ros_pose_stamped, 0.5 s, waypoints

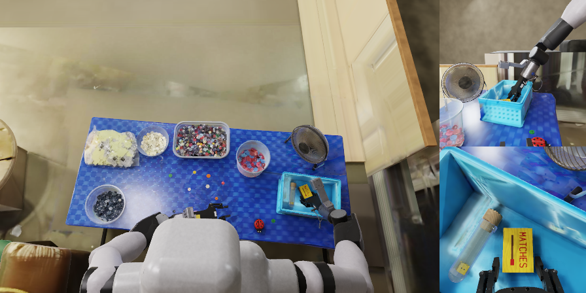R 313 -450 29, 52 19 -84, 34 -94 0, 51. L 234 -64 148, 18 -98 -9, -98 -18 0, 31. Camera 58 -22 1419, 34 -2 -94, -2 -100 1
right_pose: {position: {x: 0.3134, y: -0.4503, z: 0.0286}, orientation: {x: -0.944, y: -0.164, z: -0.282, w: 0.049}}
right_gripper: {position: 0.0515}
left_pose: {position: {x: 0.2337, y: -0.0637, z: 0.1484}, orientation: {x: 0.567, y: -0.474, z: 0.517, w: 0.432}}
left_gripper: {position: 0.0307}

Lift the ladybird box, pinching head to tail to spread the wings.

right_pose: {position: {x: 0.3132, y: -0.4487, z: 0.0726}, orientation: {x: -0.944, y: -0.163, z: -0.281, w: 0.050}}
right_gripper: {position: 0.0508}
left_pose: {position: {x: 0.2336, y: -0.0637, z: 0.1484}, orientation: {x: 0.567, y: -0.475, z: 0.516, w: 0.432}}
